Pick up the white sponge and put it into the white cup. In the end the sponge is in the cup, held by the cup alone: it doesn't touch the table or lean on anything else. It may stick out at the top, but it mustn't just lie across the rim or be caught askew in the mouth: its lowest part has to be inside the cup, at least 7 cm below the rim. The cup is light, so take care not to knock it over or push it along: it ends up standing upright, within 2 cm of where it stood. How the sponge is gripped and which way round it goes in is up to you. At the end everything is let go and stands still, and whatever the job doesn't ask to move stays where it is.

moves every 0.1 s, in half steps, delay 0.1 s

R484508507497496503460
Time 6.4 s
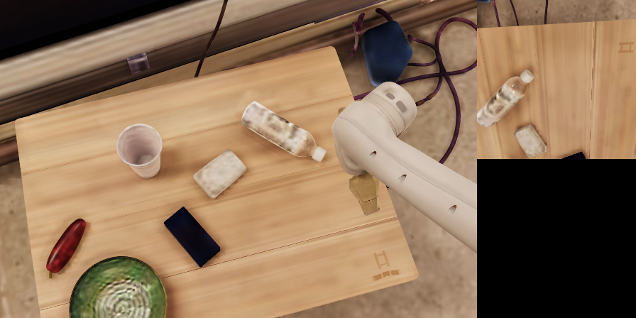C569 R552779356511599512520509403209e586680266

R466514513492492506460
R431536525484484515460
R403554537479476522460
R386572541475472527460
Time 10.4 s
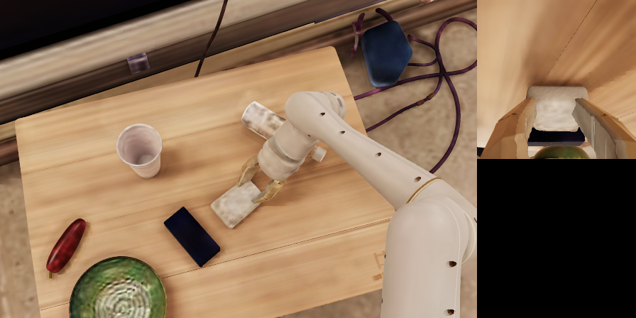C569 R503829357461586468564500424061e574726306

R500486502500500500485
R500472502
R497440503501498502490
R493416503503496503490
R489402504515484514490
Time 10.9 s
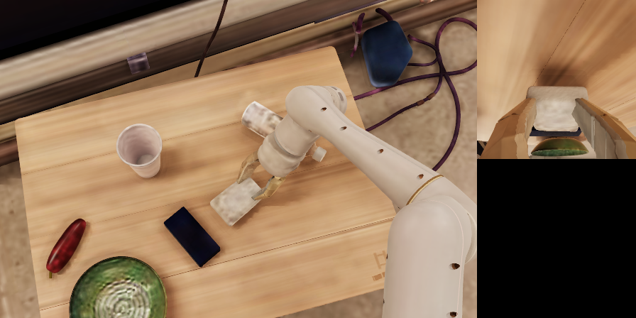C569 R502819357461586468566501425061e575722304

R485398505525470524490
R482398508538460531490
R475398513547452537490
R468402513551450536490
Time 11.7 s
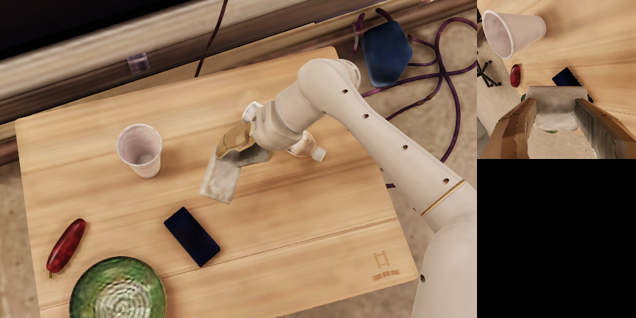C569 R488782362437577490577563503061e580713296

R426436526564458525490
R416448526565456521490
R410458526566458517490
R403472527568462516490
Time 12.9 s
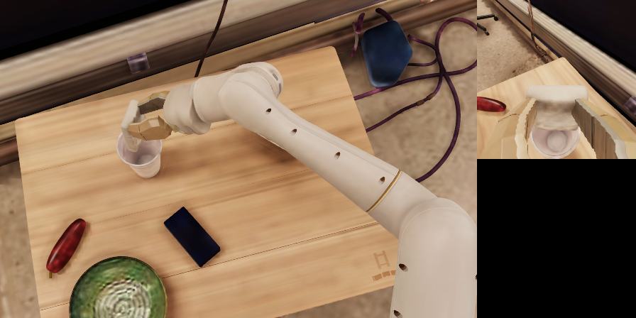C569 R444771378417550523527501596061e569719304

R492502498
hold
hold
hold
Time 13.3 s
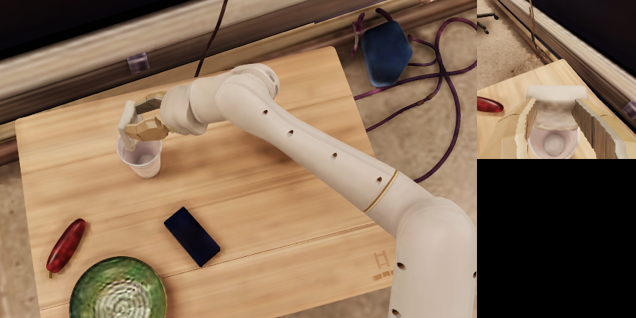C569 R443771378416550522526500597061e569720304

R500508498
R501516496
R501538494
R503554497
R503566497
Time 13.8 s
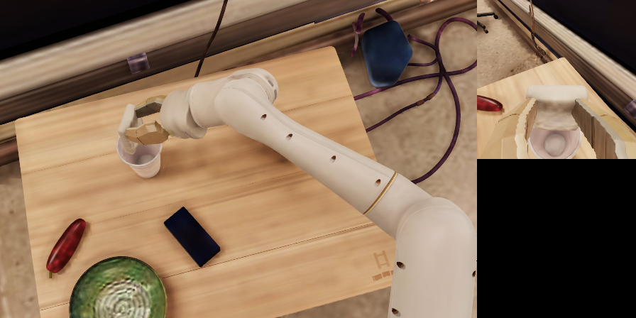C569 R443777377416550522526500597061e569723305

R502568499
R502566499500500502490
R500562498
R502550499
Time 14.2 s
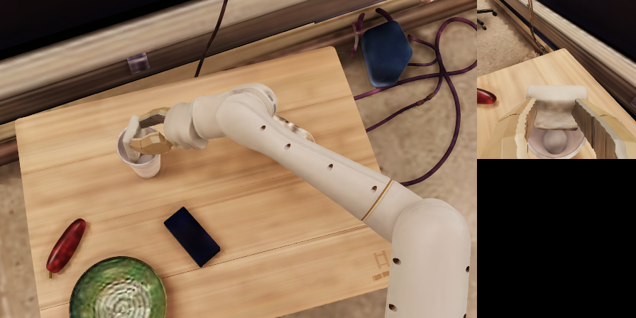C569 R443790377416549522526500597061e570729306

R502540499
R500526500
R500518498
R500508500
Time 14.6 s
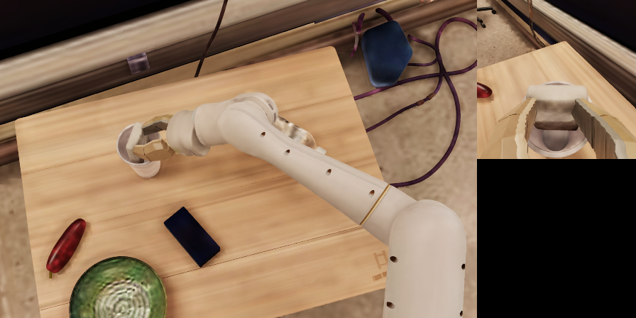C569 R443795377416550522526500597061e570733307

R500504500
hold
hold
R500504500502500500540
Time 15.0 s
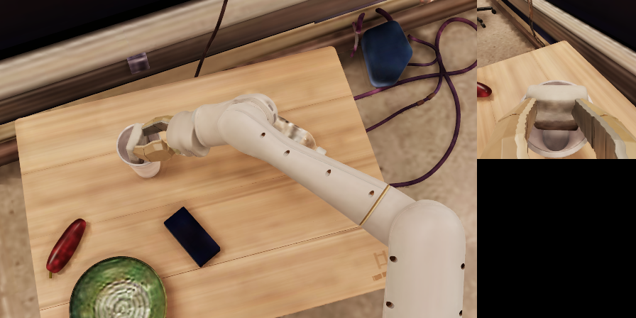C569 R443796377416550522526500597060e570734307

R500504500502500500540
R500502498500500500530
R502496500500500500510
R508480500
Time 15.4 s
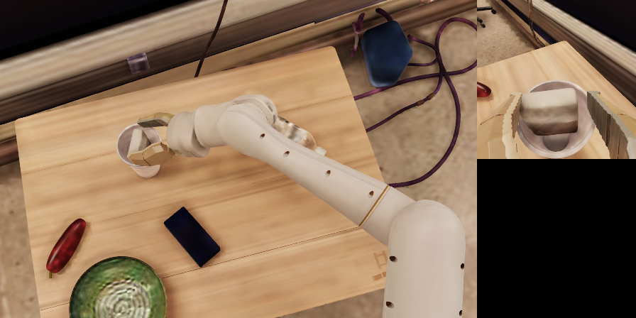C569 R443796377416549522526500597099e570733307

R516466500
R552438504
R583420507
R601424515
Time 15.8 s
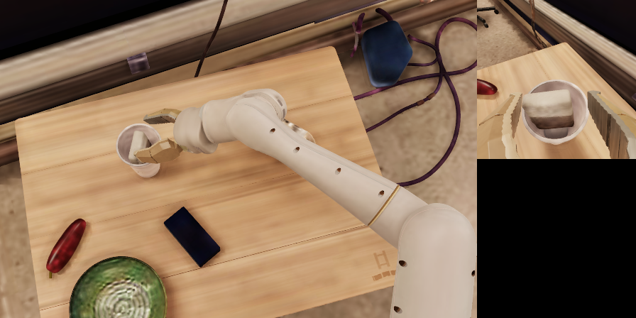C569 R452786377416550521525500597099e575729303

R599438517
R573460513
R547474509
R518486502
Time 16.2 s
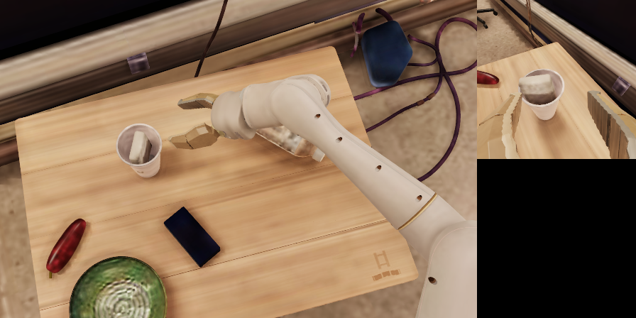C569 R467778379416550522526500597099e582725297

R505492503
R500494500
R498494500
R498494500
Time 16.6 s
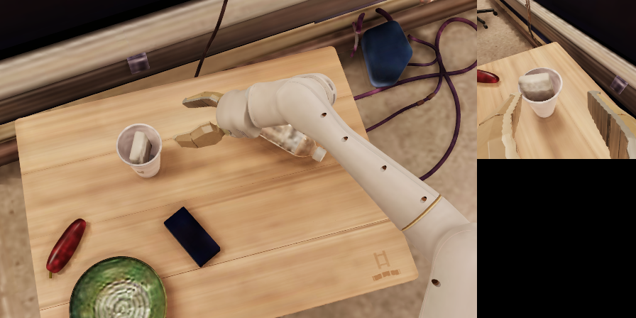C569 R468778379416550523526500597099e583725296

hold
hold
hold
hold
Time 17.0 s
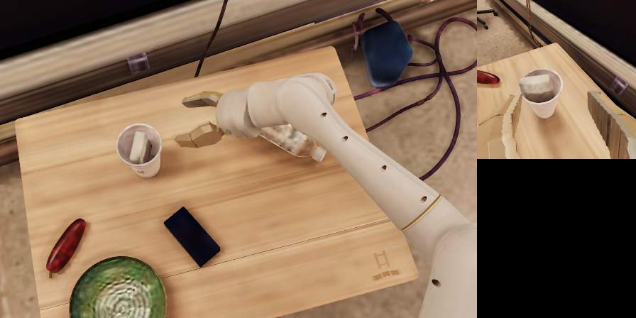C569 R468777379416549523526500597099e583725296

hold
hold
hold
hold
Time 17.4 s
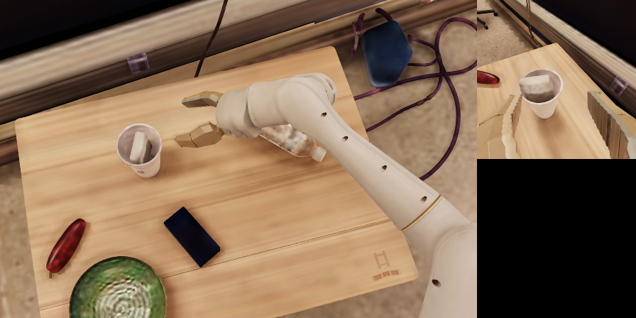C569 R468777379416549523526500597099e583725296

hold
hold
hold
hold
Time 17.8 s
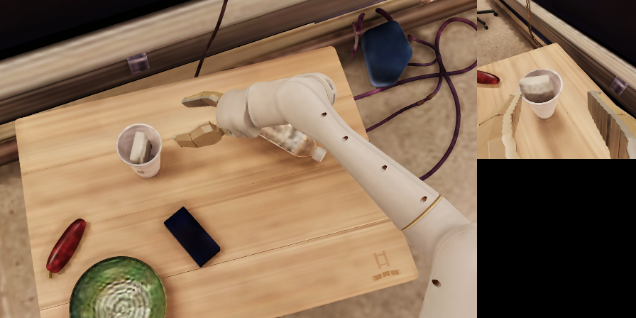C569 R468777379416549523526500597099e583725296

hold
hold
hold
hold
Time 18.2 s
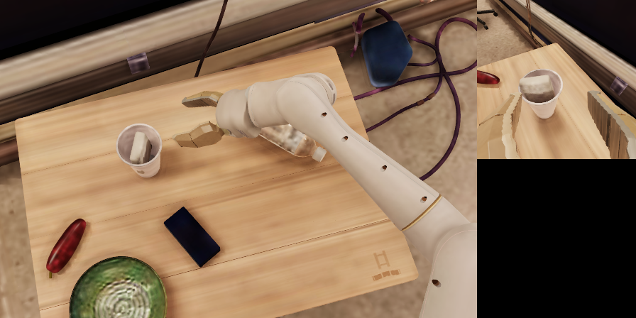C569 R468777379416549523526500597099e583725296

done
